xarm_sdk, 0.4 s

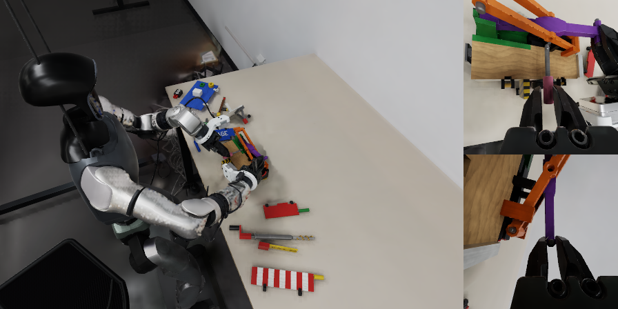R 427 -84 107, 80 59 -14, -3 27 96, 10. L 340 -4 92, 53 -36 -77, 6 -89 46, 11. Camera 117 -545 792, 26 58 -77, 92 -40 0
right.set_servo_cartesian([427.3, -83.8, 106.8, 98.0, 13.6, 128.3])
right.set_gripper_position(101)
left.set_servo_cartesian([339.8, -4.2, 92.4, 149.1, -26.8, 18.7])
left.set_gripper_position(116)

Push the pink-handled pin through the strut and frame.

right.set_servo_cartesian([427.0, -83.9, 106.6, 98.0, 13.6, 128.3])
right.set_gripper_position(0)
left.set_servo_cartesian([341.6, -11.1, 93.1, 148.6, -26.7, 18.0])
left.set_gripper_position(0)
